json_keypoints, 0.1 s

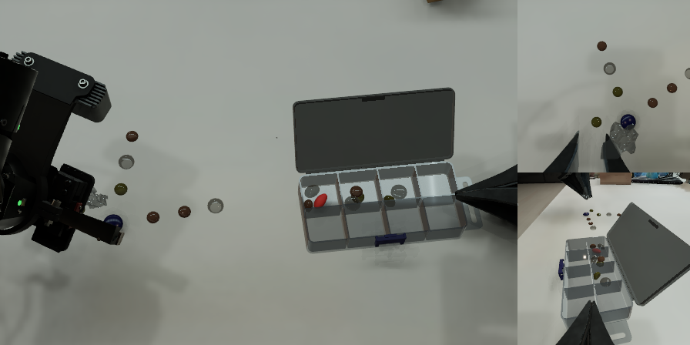R 354 -184 29, 9 97 -23, 100 -9 -1, 0. L 348 154 45, 42 -21 -88, -45 -89 0, 21. Camera 5 0 695, 49 -1 -87, -1 -100 0
{"right": {"points": [343.6, -300.5, 56.6, 344.0, -183.1, 29.6, 363.9, -184.9, 29.4]}, "left": {"points": [297.1, 178.6, 151.2, 338.8, 135.5, 45.2, 356.9, 171.8, 45.4]}}

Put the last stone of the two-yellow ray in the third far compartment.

{"right": {"points": [340.9, -301.3, 51.0, 339.6, -185.7, 17.3, 359.5, -187.3, 17.0]}, "left": {"points": [296.2, 179.1, 146.8, 335.7, 135.1, 40.3, 354.6, 172.2, 40.1]}}
